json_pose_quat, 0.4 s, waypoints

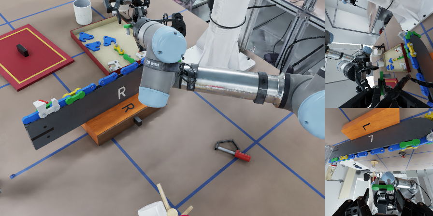R 419 -56 350, 32 85 -41, -94 35 1, 76. L 425 -38 341, -32 -85 -42, 14 39 -91, 8. Camera 936 621 904, -47 -46 -75, -75 66 7
{"right": {"position": [0.419, -0.056, 0.350], "rotation": [0.445, -0.475, 0.692, 0.311], "gripper": 0.076}, "left": {"position": [0.425, -0.038, 0.341], "rotation": [0.100, -0.151, -0.828, 0.530], "gripper": 0.008}}

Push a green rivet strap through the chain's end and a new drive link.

{"right": {"position": [0.420, -0.050, 0.347], "rotation": [0.445, -0.476, 0.692, 0.311]}, "left": {"gripper": 0.000}}
